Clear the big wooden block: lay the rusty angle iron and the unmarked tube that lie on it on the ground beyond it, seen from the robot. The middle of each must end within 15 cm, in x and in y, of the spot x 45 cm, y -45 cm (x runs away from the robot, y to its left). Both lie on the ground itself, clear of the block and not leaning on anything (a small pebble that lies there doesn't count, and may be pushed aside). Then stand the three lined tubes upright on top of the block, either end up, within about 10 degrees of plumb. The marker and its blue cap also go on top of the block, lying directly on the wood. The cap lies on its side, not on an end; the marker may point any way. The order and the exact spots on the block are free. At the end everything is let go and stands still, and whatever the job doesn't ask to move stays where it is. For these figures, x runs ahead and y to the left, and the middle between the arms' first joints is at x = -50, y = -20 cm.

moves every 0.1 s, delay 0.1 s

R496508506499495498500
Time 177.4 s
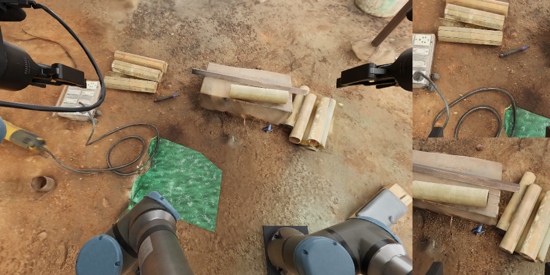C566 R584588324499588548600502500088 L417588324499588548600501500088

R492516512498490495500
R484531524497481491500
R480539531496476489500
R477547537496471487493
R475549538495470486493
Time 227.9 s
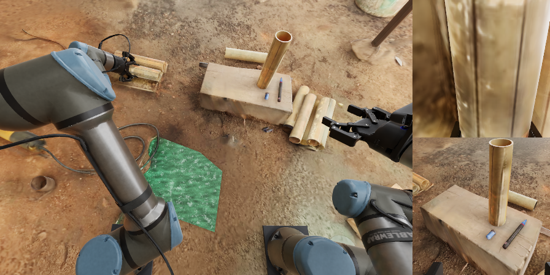C566 R587614322463548579591500542088 L407690433536580549522442578055

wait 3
L501487496
L503474491
L510450491505504504490
L516437493510508508490
L526428495516513512490
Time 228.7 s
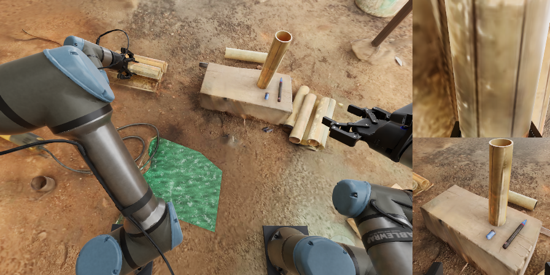C566 R587614322463548579591500542088 L411676430535579551528439575055

L531428495518515513490
L540432494520516515490
L545435493520516516490
L554444490520517516490
L558449488520518516490
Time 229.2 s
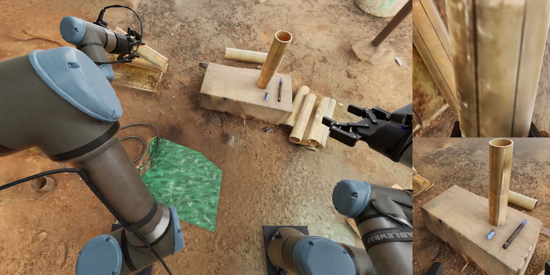C566 R587614322463548579591500542088 L426649427531571563555432549055

L565461485520517516490
L568466483521517516490
L572477482520516515490
L573483481519516514490
L575490480518515514490
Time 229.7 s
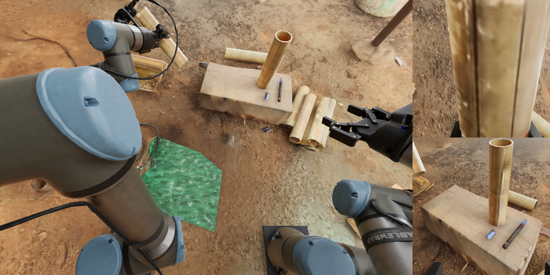C566 R587614322463548579591500542088 L460634420534556575581442507055

L575493480518514514490
L575494480517514514490
L575496480517514513490
L574496480517515513490
L575497480517515513490
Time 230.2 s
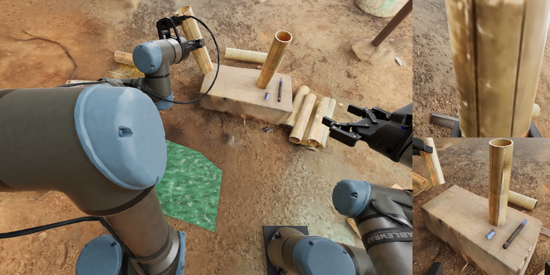C566 R587614322463548579591500542088 L491631412540545580589461477055

L575497480517514513490
L576497480517514513490
L575496480517514513490
L573496480517514513490
L555505485513510510490
